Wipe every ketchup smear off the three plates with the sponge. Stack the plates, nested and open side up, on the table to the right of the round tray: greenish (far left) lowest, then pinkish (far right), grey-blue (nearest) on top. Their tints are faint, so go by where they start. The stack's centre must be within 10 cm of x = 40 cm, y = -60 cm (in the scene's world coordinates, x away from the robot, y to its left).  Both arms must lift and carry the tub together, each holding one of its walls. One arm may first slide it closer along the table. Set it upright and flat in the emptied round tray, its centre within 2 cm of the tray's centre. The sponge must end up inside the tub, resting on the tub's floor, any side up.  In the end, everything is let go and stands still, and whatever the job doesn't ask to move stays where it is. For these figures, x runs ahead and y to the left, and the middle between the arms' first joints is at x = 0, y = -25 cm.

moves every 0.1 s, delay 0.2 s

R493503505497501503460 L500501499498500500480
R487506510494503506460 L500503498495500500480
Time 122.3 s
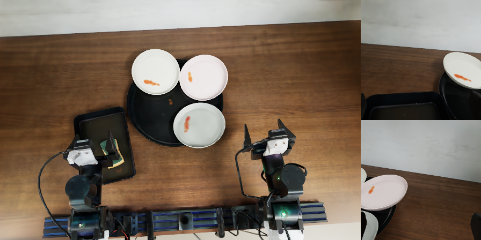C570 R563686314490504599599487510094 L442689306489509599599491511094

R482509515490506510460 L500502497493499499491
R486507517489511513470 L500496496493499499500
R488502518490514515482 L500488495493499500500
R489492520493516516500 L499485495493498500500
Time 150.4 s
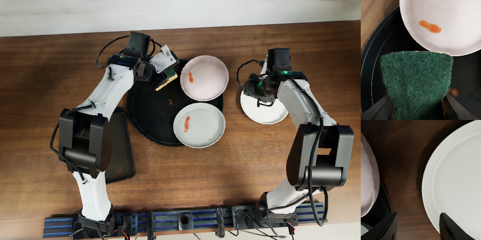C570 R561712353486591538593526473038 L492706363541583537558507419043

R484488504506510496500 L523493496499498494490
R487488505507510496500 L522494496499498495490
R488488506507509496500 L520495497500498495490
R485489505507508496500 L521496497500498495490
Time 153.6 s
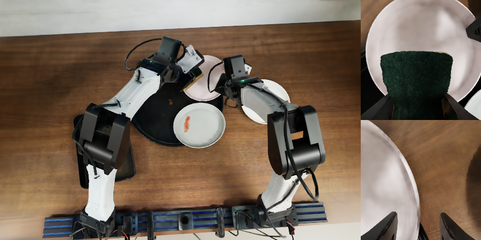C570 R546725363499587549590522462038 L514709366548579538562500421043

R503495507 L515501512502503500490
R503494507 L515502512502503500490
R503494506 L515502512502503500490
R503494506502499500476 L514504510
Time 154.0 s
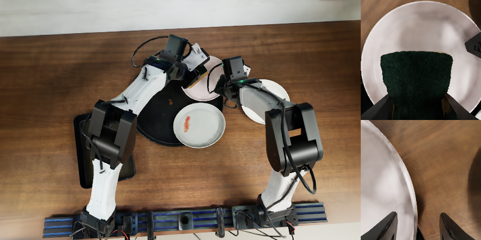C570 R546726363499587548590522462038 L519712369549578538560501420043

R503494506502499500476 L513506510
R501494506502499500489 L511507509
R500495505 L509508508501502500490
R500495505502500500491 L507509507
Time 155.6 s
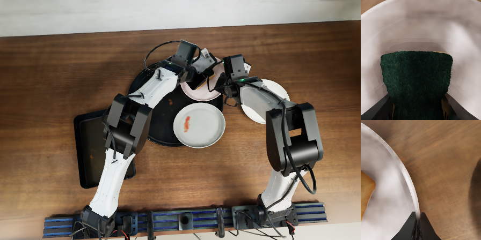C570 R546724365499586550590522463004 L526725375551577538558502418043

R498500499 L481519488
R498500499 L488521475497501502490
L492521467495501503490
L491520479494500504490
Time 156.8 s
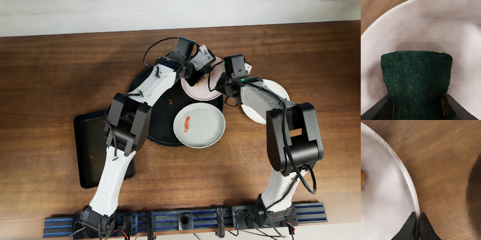C570 R547724365500586550590522462004 L525725379551577539557503418043

L484521476497500502490
L484515471495500503490
L487510470494500504490
L488494479495500503490
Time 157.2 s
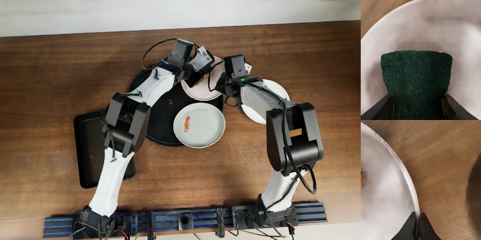C570 R547724365500586550590522462004 L524725376553575541557504418043

L488477488496500503490
L482466488
R502499501 L476455489
R503499501 L480457492504500499490
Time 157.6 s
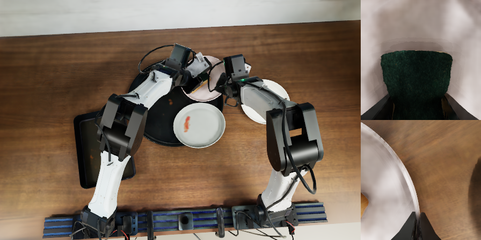C570 R546725364498587549591522464004 L521726369550580534557499418043

R503499501 L473457492505500498490
R503499501 L468461487504501499490
R503500501 L469464486503501499490
R502487504 L467459483503502498490
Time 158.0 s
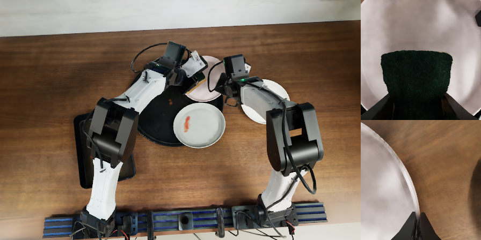C570 R546724364498587549591522464004 L514717365549580535558500419043

R501475506 L465456478503502497490
R500465507 L466457477503503497490
R498457508503500501498 L469458480504503497490
R496462509505499503498 L482469486503504497490
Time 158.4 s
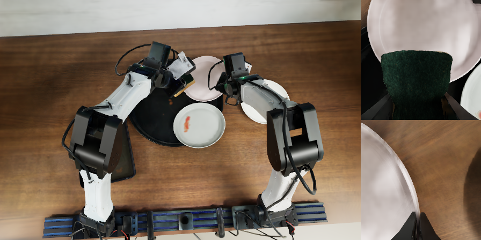C570 R547723364502589546591518462004 L502709358547581536559501420043

R495468510506499504498 L492480491503504497490
R495479507505499503498 L497487495502503497490
R495484505503499503498 L498489495501503498490
R495485505503499503498 L498486497502502497490
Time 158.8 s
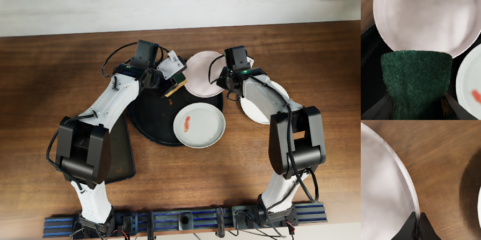C570 R547717365502588548590519462004 L498704356548580536558501419043

R495484505503499503498 L498486497502502497490
R495485505503499503498 L498487498502501498490
R496488504503499503498 L499490499
R496494501 L500497498
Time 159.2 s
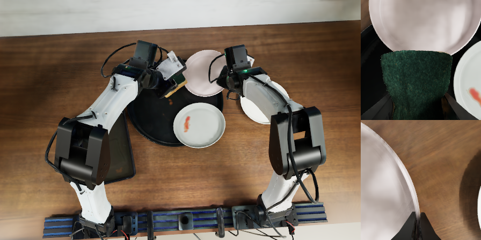C570 R547714366502587549590520462004 L498702356550579537557502418043

R497500499
R499502500
R500502500
hold
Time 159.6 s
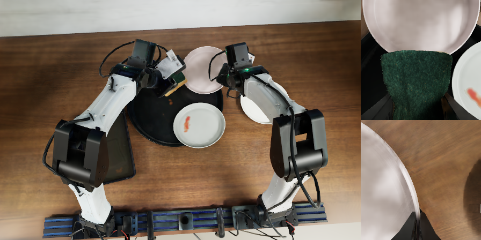C570 R546712366499586550590522463004 L498701355550578537557502418043

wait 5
R500502499
R500502499
R500502499
R501502499
R501502499
R500502499
R500502499
R510503496498499501498
R520504492497498501498
R527505488496495502498
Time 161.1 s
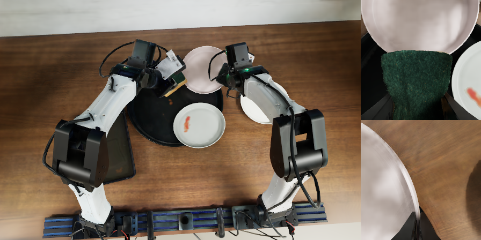C570 R546712366499586550590523463004 L498701355550578536557502418042

R531504485496494502498
R529503484496492503498
R526503483496491503498
R525504482496490503498
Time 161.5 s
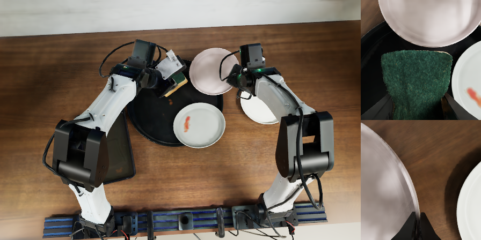C570 R557713365497588548590524462004 L498701355550578536557502418042

R524505482496490503498
R525504482496489503498
R524504482495489504498
R524504482496489504498
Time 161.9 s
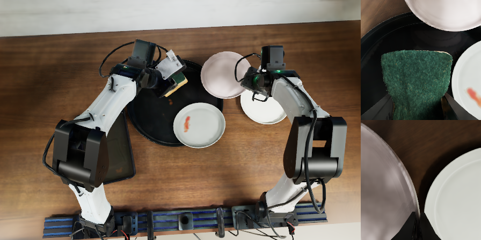C570 R568714361492589545590525465004 L498701355550578536557502418042

R523502484497489504498
R523502485497489504498
R523502486497489504498
R524500490499489504498
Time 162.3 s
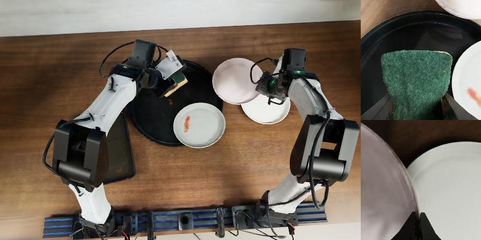C570 R578716356487591539591527468004 L498701355550578537557502418042

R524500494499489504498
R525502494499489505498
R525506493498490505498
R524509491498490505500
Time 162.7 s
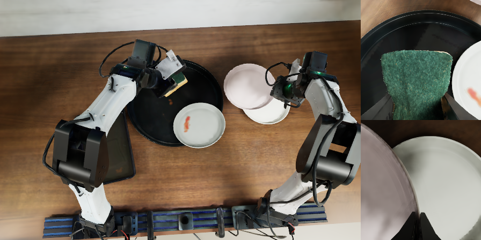C570 R589715352482592536592529472000 L498701355550578537557502418042

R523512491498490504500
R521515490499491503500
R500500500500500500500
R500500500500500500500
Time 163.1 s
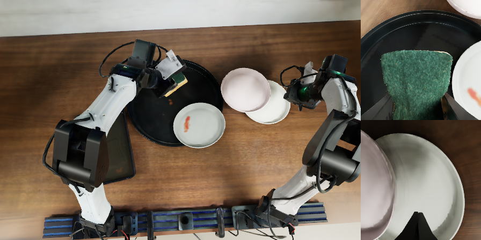C570 R598716349478592533592531476000 L498701355550578537557502418042

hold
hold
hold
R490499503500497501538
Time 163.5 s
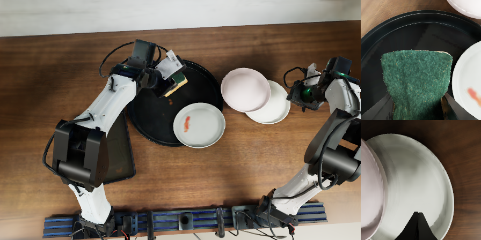C570 R599717349478592533592531475000 L498701355550578537557502418042

R482498506500496502538
R475498510500495503521
R469498513500494503500
R472503514500495503500
R476510515500497503500
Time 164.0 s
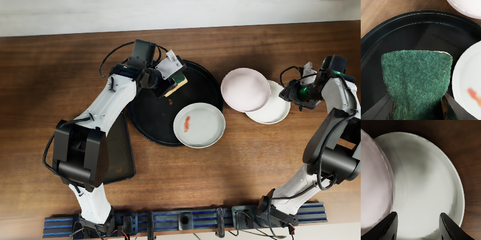C570 R594716350477592532593531479038 L498701355550578537557502418042

R483516513500498503500
R486523510498499504500
R488527506497500504500
R487528505496500504500
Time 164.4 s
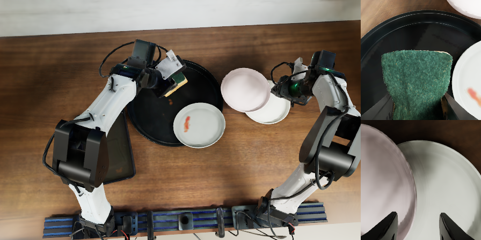C570 R589718355476591535593532482038 L498701355550578537557502418042

R487525501496499504500
R487524498495499504500
R489520496495499503500
R489518494495499503500
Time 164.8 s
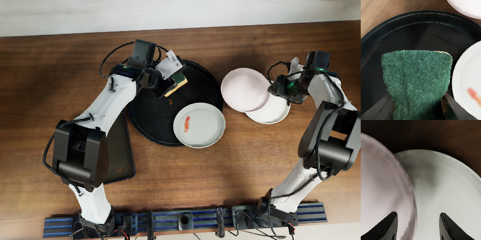C570 R588721358476590536593532482038 L498701355550578537557502418042

R490518494495499503476
R491518494495499503476
R491518493495499503489
R491518493495499503500
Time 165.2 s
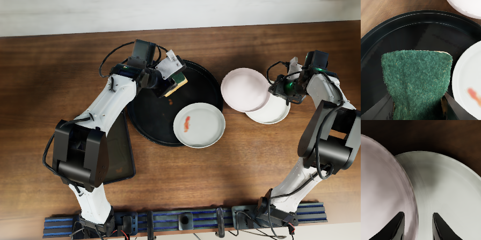C570 R588721358476590536593532482015 L498701355550578537557502418042

R492515494496499503500
R495508497498499502500
R497502499
hold
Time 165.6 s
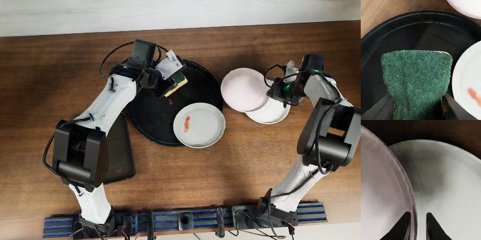C570 R586726356473591532592534481015 L498701355550578537557502418042

R499500500500500500492
R500500500500500500492
hold
hold
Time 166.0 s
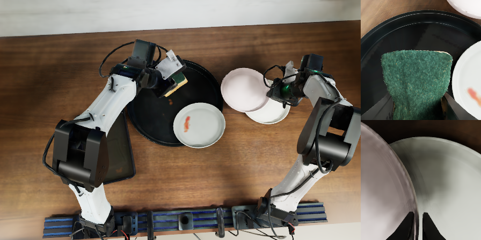C570 R585726356473591532592534481004 L498701355550578537557502418042

hold
hold
R500500500500500500496
hold
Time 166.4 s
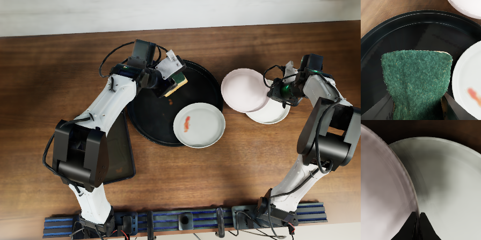C570 R585726356473591532592534481004 L498701355550578537557502418042

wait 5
R501493501
R501488503
R501480503
R502473506
R503475508503500499498
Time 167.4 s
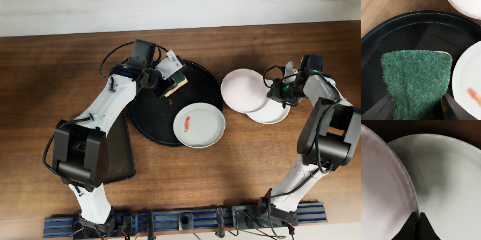C570 R585725355472591529592535481003 L498701355550578537557502418042

R504476512505500498498
R504479511505500498498
R504480510505500498498
R504481510505500498498
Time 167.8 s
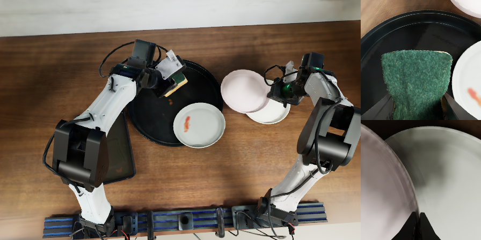C570 R585724354471592528592535480003 L498701355550578537557502418042

R504480510505500498498
R503483509505500498498
R502487505504500498498
R501490503
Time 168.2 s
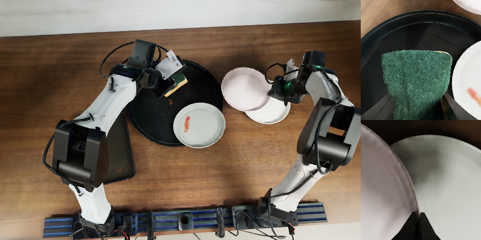C570 R585722356472591529592535481003 L498701355550578537557502418042

R501494502
R501498501
hold
hold
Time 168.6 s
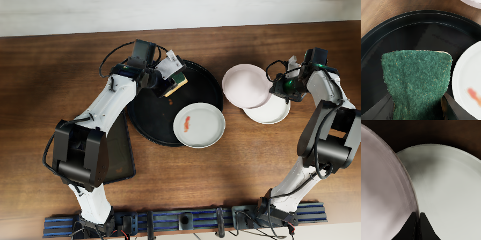C570 R585719357473591532592534481003 L498701355550578537557502418042

R509500495
R517500490
R525499486
R531500482
R532502480
R529502480500498502498
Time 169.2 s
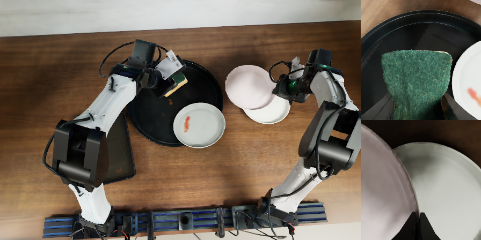C570 R591719354474591531592533480003 L498701355550578537557502418042

R523505480500498502498
R519507482501498502498
R512508486501497502498
R507512488500498503498
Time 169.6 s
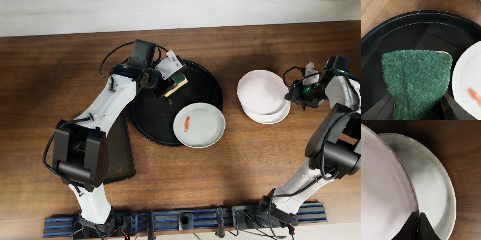C570 R600719350475592532592532480003 L498701355550578537557502418042

R504516489499498503498
R503519489499499503498
R502520489498499504498
R500522488497499505498
